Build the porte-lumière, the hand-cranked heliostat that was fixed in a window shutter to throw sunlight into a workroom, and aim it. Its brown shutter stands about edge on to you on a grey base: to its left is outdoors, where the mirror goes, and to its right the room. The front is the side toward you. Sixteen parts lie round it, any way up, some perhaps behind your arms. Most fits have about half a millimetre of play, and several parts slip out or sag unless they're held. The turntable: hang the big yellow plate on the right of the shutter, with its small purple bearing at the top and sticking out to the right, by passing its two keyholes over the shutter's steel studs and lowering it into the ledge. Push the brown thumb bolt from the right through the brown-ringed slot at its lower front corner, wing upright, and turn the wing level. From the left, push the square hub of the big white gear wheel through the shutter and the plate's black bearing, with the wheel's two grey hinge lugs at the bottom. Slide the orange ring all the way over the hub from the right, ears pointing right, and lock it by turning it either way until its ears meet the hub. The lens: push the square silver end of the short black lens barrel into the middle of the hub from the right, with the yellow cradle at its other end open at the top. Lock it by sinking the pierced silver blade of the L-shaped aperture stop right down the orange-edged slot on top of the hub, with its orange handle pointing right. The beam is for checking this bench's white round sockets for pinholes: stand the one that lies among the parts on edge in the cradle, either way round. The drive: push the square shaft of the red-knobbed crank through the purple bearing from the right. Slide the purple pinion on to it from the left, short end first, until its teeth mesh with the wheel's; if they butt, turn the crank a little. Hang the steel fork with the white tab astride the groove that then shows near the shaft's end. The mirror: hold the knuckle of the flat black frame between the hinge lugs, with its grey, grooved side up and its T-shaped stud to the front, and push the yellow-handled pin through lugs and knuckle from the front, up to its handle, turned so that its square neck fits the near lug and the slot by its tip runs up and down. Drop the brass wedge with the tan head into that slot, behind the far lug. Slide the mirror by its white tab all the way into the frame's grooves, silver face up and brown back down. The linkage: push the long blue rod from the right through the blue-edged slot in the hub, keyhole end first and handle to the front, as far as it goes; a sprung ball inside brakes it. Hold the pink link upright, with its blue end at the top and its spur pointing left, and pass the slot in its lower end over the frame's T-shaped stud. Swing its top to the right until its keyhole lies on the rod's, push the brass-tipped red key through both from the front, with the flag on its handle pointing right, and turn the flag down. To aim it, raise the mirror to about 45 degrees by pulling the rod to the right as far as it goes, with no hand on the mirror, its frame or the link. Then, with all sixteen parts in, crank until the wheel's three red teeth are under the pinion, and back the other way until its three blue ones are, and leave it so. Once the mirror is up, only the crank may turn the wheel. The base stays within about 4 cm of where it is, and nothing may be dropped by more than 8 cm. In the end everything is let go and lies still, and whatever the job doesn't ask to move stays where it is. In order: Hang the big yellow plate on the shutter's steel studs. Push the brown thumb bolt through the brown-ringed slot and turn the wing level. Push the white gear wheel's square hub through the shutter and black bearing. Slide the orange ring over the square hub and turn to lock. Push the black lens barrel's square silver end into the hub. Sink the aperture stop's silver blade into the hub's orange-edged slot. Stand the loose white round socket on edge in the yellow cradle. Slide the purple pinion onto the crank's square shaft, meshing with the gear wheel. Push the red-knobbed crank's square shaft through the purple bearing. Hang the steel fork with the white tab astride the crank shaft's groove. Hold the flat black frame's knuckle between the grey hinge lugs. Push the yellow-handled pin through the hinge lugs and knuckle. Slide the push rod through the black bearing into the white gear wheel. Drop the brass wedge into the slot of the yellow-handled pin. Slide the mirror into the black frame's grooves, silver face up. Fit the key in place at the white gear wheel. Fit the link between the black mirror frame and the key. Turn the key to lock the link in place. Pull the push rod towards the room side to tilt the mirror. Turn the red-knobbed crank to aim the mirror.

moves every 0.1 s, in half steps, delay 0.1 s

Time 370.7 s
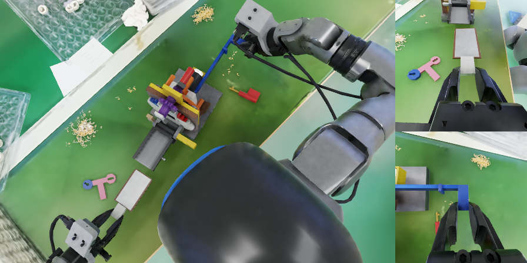C579 R527663337451581532554499584016e578612294 L458674241553552567582490443022e455615196

L492494523
L492492517
L490494513
L490492513
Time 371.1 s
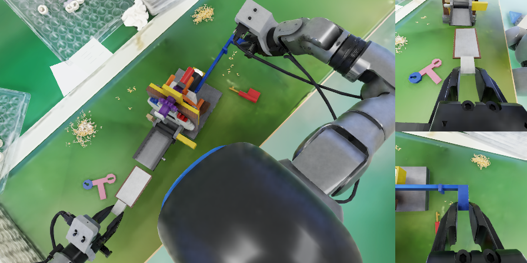C579 R527663337451581532554499584016e578612294 L458674243553551567582490443022e455616197

L489492511
L489492511
L490494510
L494496506
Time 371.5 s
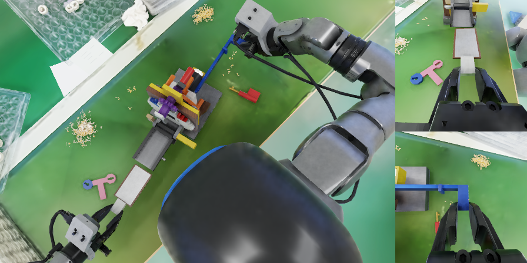C579 R527663337451581532554499584016e578612294 L458673244553551568582491443022e455616197

L496498504
hold
hold
hold
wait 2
